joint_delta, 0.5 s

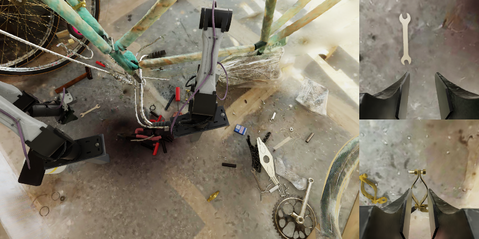R joints -21 158 23 73 16 18, 189 -341 75, 32 -41 -85, -69 -72 8, 23. L joints 36 142 50 -11 34 110, 234 316 106, 18 -56 -81, -94 -33 2, 39. Camera -179 -111 988, 29 -7 -96, -24 -97 0

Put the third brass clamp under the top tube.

R516590560593420423477 L500500500500500500501
